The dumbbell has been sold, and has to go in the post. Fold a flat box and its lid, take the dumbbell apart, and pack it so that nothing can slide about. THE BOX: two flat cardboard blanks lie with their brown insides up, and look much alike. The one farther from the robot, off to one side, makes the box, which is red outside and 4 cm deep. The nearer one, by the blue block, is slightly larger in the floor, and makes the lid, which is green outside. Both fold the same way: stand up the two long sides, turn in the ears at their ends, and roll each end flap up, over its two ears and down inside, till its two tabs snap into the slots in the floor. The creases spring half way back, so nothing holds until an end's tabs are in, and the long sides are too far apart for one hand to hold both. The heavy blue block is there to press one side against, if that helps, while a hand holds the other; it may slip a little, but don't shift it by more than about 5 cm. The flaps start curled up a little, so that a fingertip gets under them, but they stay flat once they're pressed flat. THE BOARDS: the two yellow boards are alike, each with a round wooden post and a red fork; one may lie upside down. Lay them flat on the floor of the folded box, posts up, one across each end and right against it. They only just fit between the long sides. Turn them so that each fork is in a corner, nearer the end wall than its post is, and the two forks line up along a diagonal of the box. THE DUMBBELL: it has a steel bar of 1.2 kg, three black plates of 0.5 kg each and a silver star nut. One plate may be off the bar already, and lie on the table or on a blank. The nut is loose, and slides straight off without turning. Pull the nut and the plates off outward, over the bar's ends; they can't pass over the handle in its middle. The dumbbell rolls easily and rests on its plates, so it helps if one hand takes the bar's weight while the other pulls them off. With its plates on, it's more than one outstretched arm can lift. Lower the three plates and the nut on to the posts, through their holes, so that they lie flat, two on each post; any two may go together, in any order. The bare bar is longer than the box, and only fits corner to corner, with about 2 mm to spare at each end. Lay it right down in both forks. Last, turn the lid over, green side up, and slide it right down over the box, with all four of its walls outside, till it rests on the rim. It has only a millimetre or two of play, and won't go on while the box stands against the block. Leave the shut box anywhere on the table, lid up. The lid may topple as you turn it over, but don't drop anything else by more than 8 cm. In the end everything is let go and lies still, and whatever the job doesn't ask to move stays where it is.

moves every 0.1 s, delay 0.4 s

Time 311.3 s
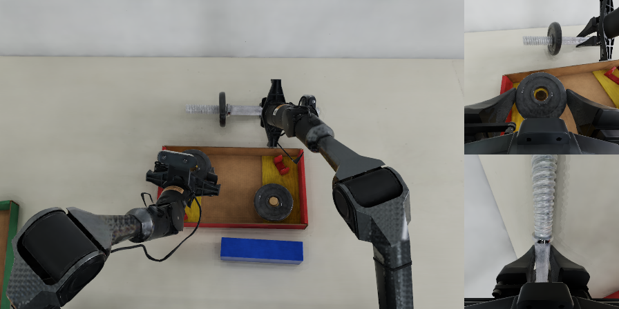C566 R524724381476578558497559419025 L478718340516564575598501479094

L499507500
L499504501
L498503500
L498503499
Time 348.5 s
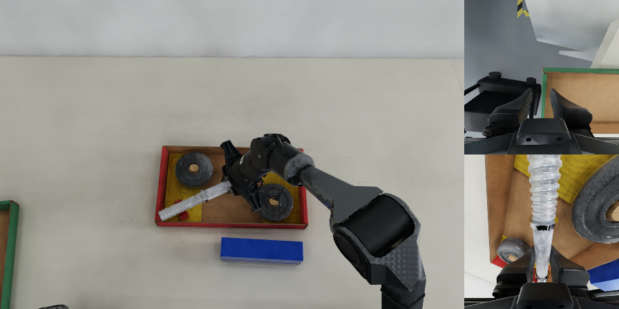C566 R501720327466594504542519411024 L346716221506600501487500599036

R503514501
R503511501
R503509501
R503508501
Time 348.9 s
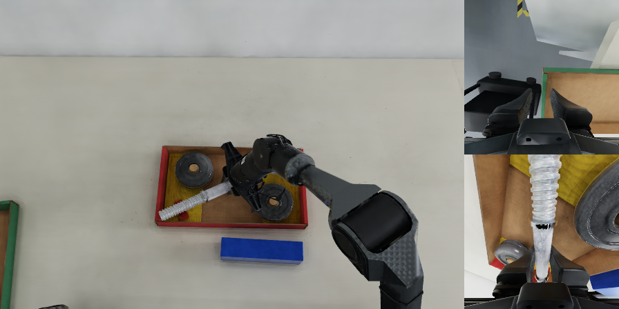C566 R501723327464593504542520412024 L346716221506600501487500599036

R503507501
R503507501
R503507501
R503507501
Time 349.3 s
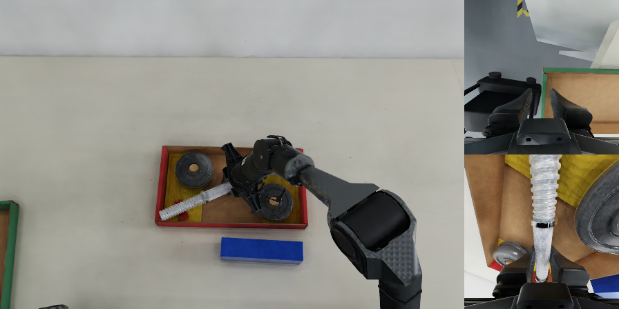C566 R501724327464593504542520411024 L346716221506600501487500599036

R503506501
R502506501
R502505501
R502505501
R502505501
R502505500
R502504501
R502504501
R501504500
R501503500
R501503500
R501502500
hold
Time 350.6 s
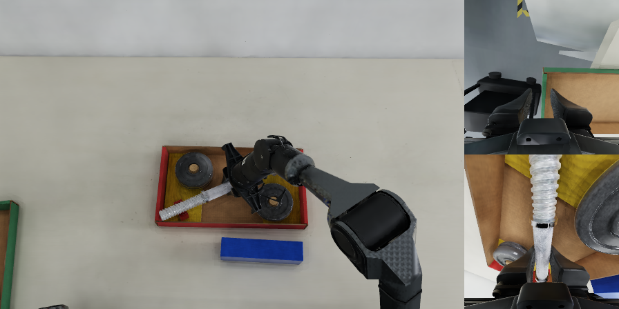C566 R501724327463593504542520411024 L346716221506600501487500599036

R499493497
R499493497
R500498499
R500503500
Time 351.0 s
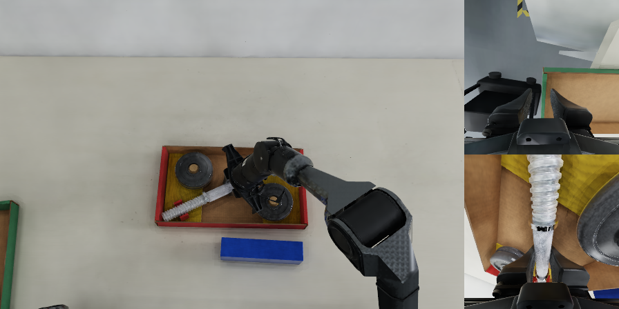C566 R501727328464593505542520412024 L346716221506600501487500599036

R500503500
R500502500
R500502500
R500502500
R500502500499500500514
R500502500499500500512
R500502500499500500510
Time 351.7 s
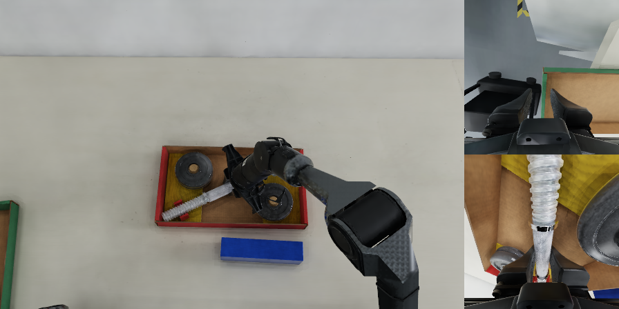C566 R501727328464593504542520412024 L346716221506600501487500599036

R502504496
R502504496
R502503496
R503488496
